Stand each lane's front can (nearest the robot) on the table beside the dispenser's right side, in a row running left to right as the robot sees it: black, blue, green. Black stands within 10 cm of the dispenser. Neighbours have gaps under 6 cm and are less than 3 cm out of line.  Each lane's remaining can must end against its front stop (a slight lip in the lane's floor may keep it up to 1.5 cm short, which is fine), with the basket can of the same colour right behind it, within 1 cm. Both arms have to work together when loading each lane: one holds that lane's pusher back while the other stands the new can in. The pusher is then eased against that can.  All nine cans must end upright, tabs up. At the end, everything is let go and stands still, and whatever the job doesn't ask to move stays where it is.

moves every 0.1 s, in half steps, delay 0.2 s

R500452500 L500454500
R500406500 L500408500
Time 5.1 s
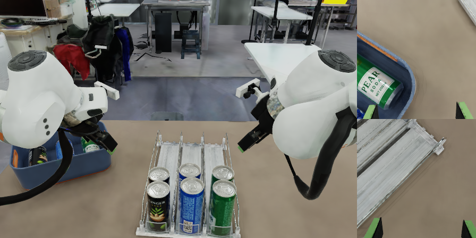C530 R552609401480585549578484560083e605501276 L445613403516587546585511448082e399502279

R497386493496502500500 L493394500496494500500
R491410488491506499500 L486422501488490500500
R472456485485514498460 L475470515481484500482
R461476479479520497460 L469486521478478498482
R454494475473522495460 L463498522475474499484
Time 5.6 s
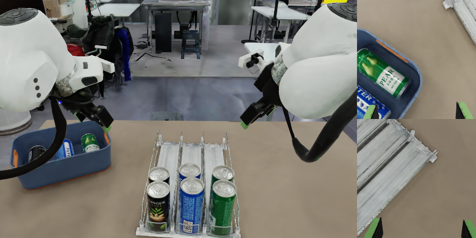C530 R549588399482588545581487557080e607502268 L442595404514590541588507454080e396502273

R453496477472524497463 L465500523475472499493
R452500476472526497472 L465498523475472499500
R449500472473526495481 L465500523475472499500
R451498473473526495490 L464500521473474498500
R450498475472526497500 L466498522473474498500
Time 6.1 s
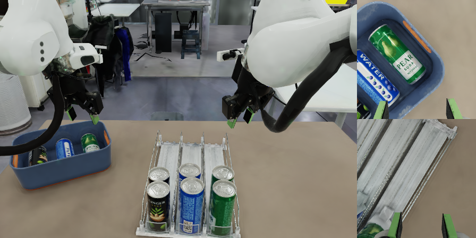C530 R536588391493597524592497539035e601502275 L432595409507597522597498477064e400502283

R450498475472524497500 L465498523473472498500
R448498474472524497500 L465498523475472499500
R448498474472526497500 L466498522475474499500
R448498471472526497500 L464496521473474498500
R448498471472524497500 L466498522473472498500
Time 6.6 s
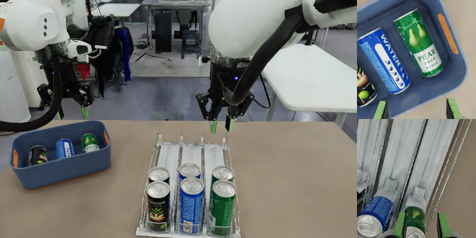C530 R524588383498600499599502516033e595502288 L422596414506600500600494504064e402503298

R449498472472524497500 L467498524476474497500
R469498486482514499500 L482498515485486498500
R474498489487512499500 L484496511487488499500
R475496483487514499500 L486496508487484499500
R469498481484512500500 L478498513487484499500
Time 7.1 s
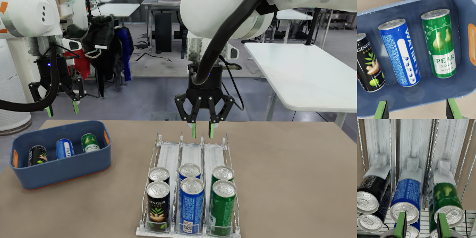C530 R514588378499598480600501500033e590505300 L415596418508598484597495522064e403507311

R477500491487510499500 L483498513489490498500
R490498497494506499500 L490496508491490499500
R497496498 L490496508491490499500
L488500509491490499500
L488498509491490499500
